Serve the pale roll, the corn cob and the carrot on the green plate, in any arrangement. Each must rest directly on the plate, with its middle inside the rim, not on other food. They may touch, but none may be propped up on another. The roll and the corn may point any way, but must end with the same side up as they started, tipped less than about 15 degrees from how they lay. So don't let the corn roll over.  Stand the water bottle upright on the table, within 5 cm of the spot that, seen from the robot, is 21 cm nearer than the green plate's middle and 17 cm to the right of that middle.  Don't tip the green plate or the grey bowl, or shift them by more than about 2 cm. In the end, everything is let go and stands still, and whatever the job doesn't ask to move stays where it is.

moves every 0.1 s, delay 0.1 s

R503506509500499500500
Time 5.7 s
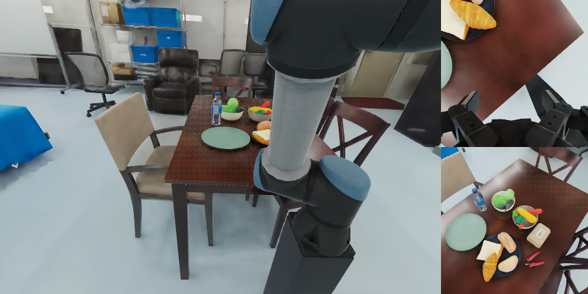C530 R579552430501600502574500433085

R506511518500497500500
R512522536499495500500
R515529547499493500500
R519536558499492500500
R519538560499491501500
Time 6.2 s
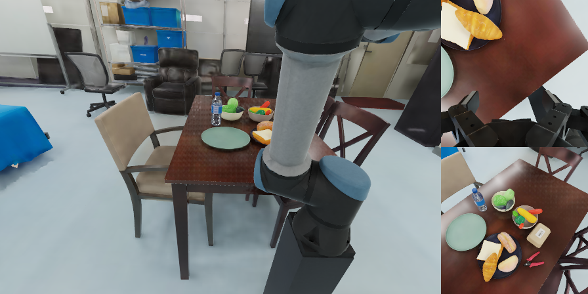C530 R584560443501600502578500438085

R519539561499491501500
R519539560499491501500
R518539559499492500500
R518540558499492500500
R517542556499492500500
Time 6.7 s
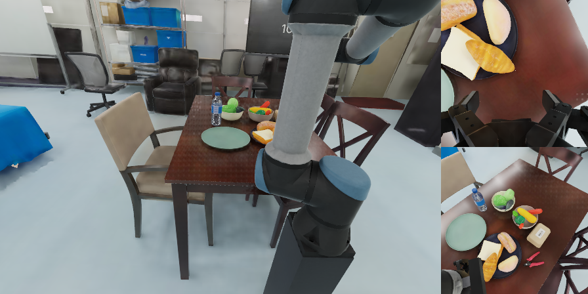C530 R593577470500600501586500448085

R517544554499492500500
R516547550499493500500
R515550547499493500500
R511551536500494500500
R508551529500495500500
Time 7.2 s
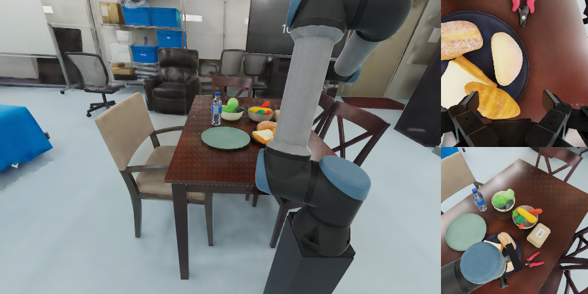C530 R601597493500600500591500458085

R504541515
R501533507
R499517500
R499509499
R499502498
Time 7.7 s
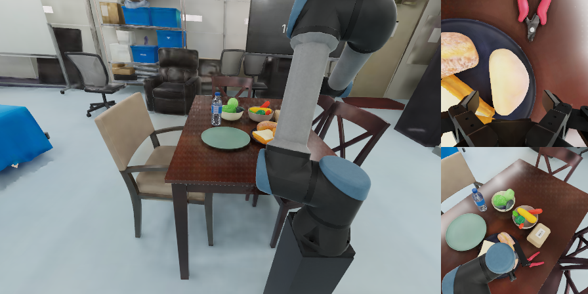C530 R603611500501600501592500461085

R499502498
R499502499
R499501499
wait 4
R500504500
R500508501
R500510501
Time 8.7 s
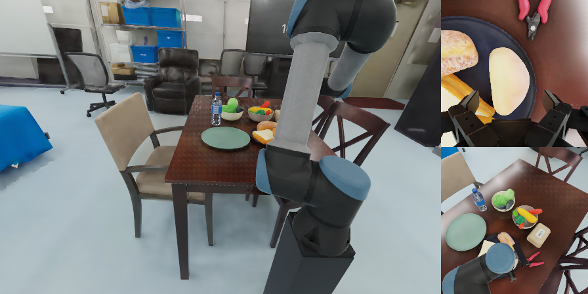C530 R603612499500600500592500461085

R500511501
R500511501500499500500
R500512501
R500511501
R500512501
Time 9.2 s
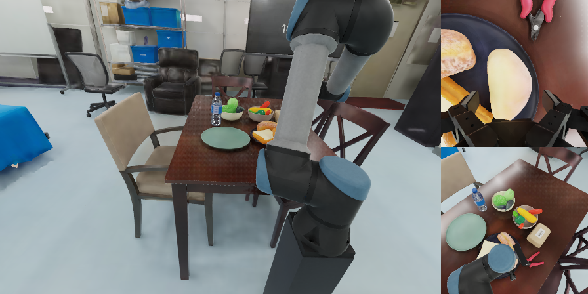C530 R603616500500600500593500462085

R500512501
R500512501500499500500
R501512501
R501511501
R500507501
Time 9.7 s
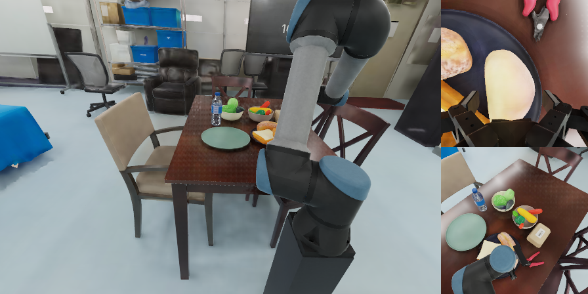C530 R603621500500600500593500463085

R500503500
hold
hold
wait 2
R501500501500500500460
R501500501500500500460
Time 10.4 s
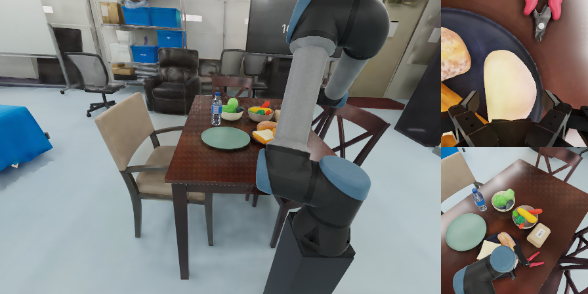C530 R603622500500600500593500463084

R501500500500500500460
R500500500500500500460
R500500500500500500460
R500499500500500500460
R500500500500500500460
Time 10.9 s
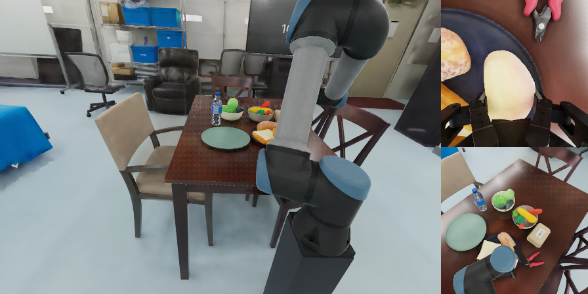C530 R603622500500600500593500463052

R500488500
R500475500
R497455501500498500490
R494444501500497500490
R483438502500492500490
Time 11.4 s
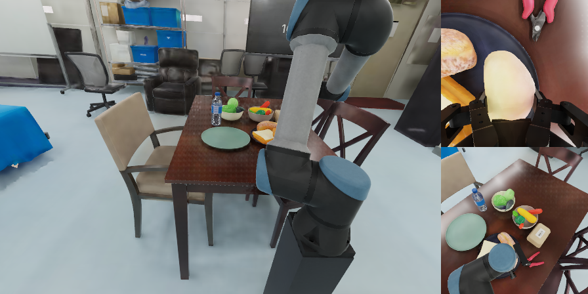C530 R602613500500600499593500464052

R474440503500489500490
R460453504501482500490
R452464504501479500490
R439485504501473500490
R432497505500471500490
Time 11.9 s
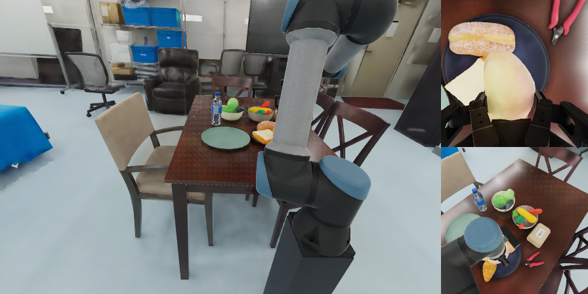C530 R587593501500600499599500486052

R427512505501468500490
R428520505500469500490
R429526505501469500490
R429528505500469500490
R431529505500469500490
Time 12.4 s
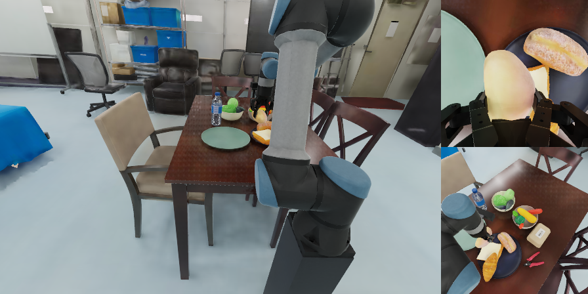C530 R556599503500600499594500534052

R432530504500470500490
R442531504500474500490
R450531504501478500490
R468528503500486500490
R480524502500492500490
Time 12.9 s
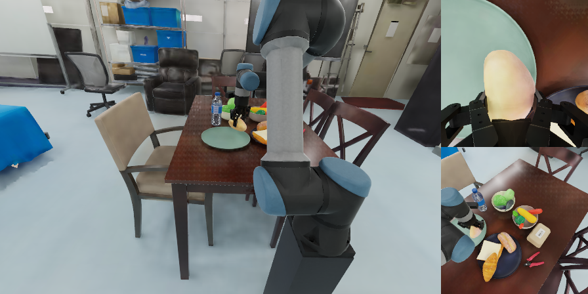C530 R530613505500600499573500568052

R493513501
R496505501
R498499501
R498499501
R499499501
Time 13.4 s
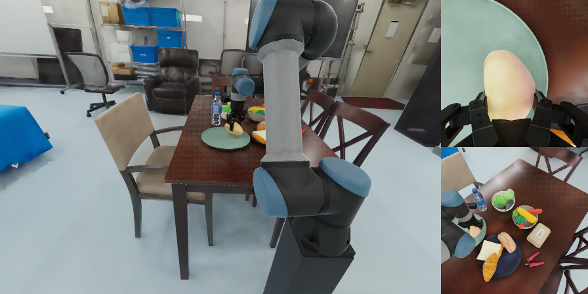C530 R527618505500600499570500571052

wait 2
R499505500
R499510500
R500514500
R500514500
R500510499
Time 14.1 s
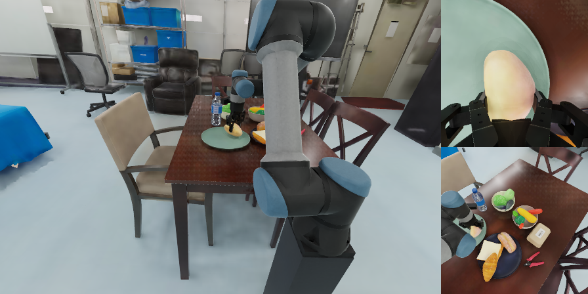C530 R526621506500600500570500572052

R500506499
R501503498
R501503498
R501502498
R501502498
R501502499
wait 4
R500500499500500500528
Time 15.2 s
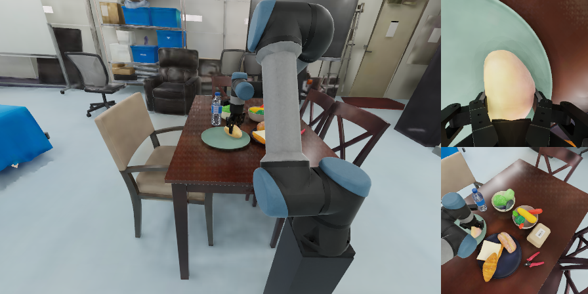C530 R526623506500600500570500572052

R500500499500500500528
R500500500500500500528
R500499500500500500520
R500499500500500500507
hold
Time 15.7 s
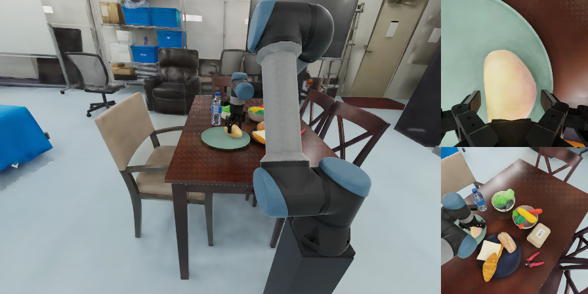C530 R526623505500600499570500572080

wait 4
R501488502
R501477502
R507462510502496499500
R512455517502492497500
R524458533504484494500
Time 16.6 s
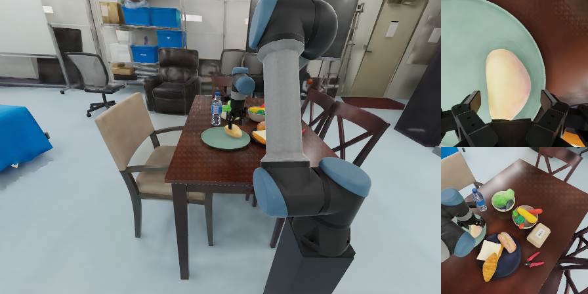C530 R528614507501600500568499573080

R531465542504480492500
R540478554505474491500
R543486558505473490500
R546493561505471489500
R546493561506471489500
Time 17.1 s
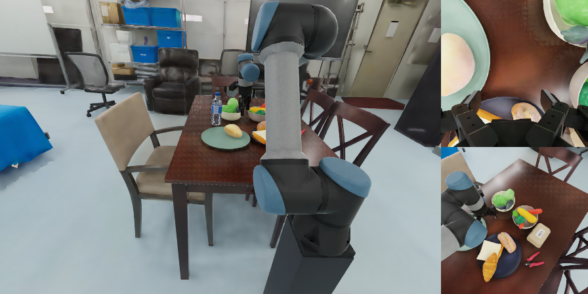C530 R543602528512599509538487592080

R546493562506471489500
R546494562506471489500
R546494562506471488500
R546494561505471488500
R545494561505471489500
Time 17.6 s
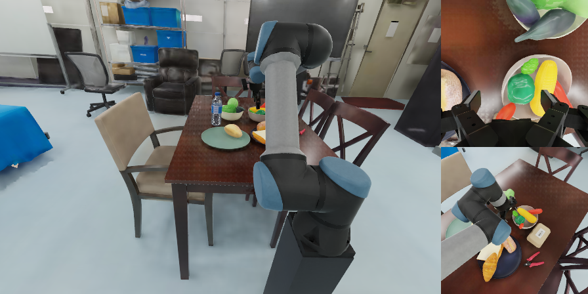C530 R564598555521594526491475596080

R545495561505471489500
R540496555505474490500
R536496549505477491500
R526498536503483494500
R520499528502487495500
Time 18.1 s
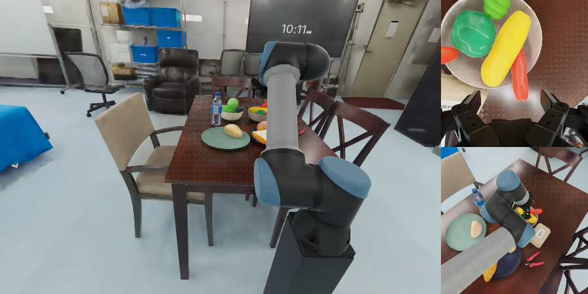C530 R582594579522588542450473582080

R510502514501494498500
R505503506501497499500
R500503500
hold
hold
